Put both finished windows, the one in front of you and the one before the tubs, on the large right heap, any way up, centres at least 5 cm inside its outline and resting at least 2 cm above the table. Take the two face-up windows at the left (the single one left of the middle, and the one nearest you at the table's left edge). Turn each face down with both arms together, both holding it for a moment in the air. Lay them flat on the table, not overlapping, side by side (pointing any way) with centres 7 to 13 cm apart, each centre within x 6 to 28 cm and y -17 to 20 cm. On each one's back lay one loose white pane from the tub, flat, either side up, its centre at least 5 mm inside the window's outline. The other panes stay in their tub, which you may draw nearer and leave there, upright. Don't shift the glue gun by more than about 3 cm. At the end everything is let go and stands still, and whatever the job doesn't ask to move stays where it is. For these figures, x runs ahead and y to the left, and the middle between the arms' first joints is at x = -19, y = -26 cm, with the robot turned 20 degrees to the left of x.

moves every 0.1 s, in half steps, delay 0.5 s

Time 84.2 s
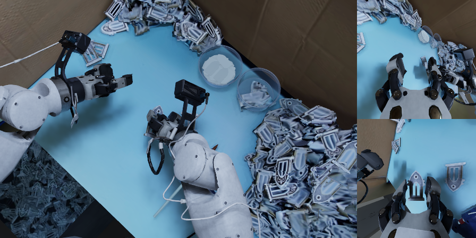C572 R487734330463569562582555487048e538696216 L469716350568553551574447458060e387687248

R499528513489496463490 L493502540514500529500
R496528512489496463490 L493504540514502529500
R498526512494498474490 L493502531509502522500
R499524509498498486490 L496500521505500513500
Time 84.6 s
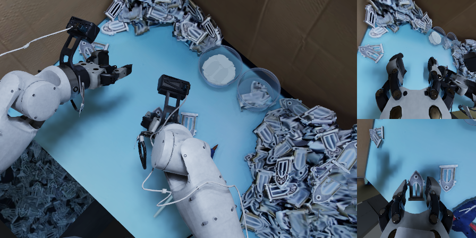C572 R487741331481581555594531487048e535691225 L467717359555561556583468453060e388684255

R503524507498500490490 L495498515506500508500
R500518506499500492490 L498500512503500507500
R499512507500500494490 L498500510503500507500
R500510506 L499498507502500506500
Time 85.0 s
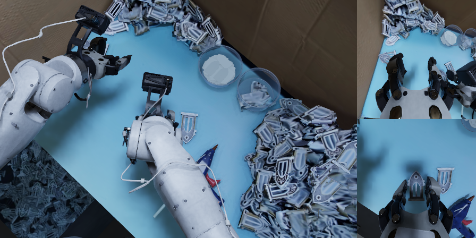C572 R486748333499587549599508488048e529684233 L465718366543566562587489451060e390682261

R500508506498500496490 L498500505502500506500
R502508504498500496490 L499500507
R500506504500500496490 L499500507502500504500
R500506504 L500500506502500504500
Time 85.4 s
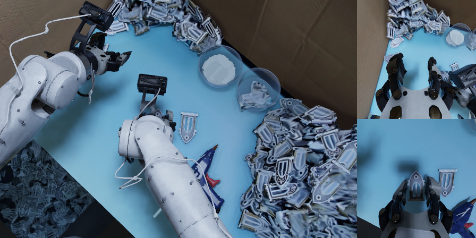C572 R486752334504588548599502488048e524681236 L464718368539566564587495451060e391681264

R502504504
Re503492507
hold
R509502501
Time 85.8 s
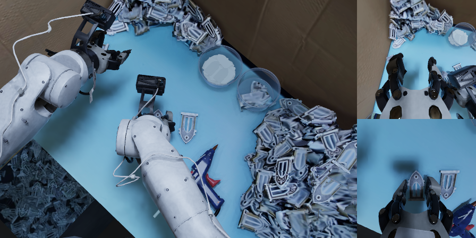C572 R486754334506588548599499489048e522679237 L464718369537567565587498452060e392681265

R509502501
R509502501
R506502500
R504502500
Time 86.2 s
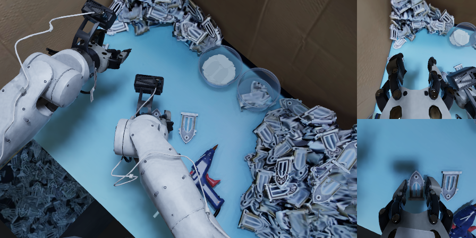C572 R485755334506588548599499489048e521678238 L464718370537567565587499452060e392681265

hold
hold
hold
hold
